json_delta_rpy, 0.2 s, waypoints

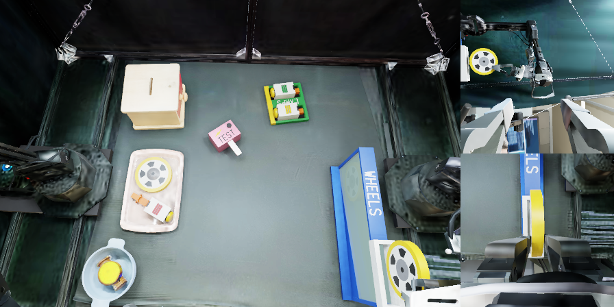R -215 -280 267, 33 -4 -94, -1 -100 4, 14. L -273 142 321, 28 -93 26, -3 26 96, 46. Camera -201 28 784, 36 2 -93, 4 -100 -1

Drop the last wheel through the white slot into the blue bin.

{"right": {"position": {"x": -1.0, "y": 3.3, "z": -9.8}, "rotation": {"roll": -1.2, "pitch": -0.7, "yaw": -0.2}, "grip": 0.00}, "left": {"position": {"x": -0.6, "y": -0.4, "z": -2.6}, "rotation": {"roll": 0.2, "pitch": -0.4, "yaw": -0.1}, "grip": 0.71}}
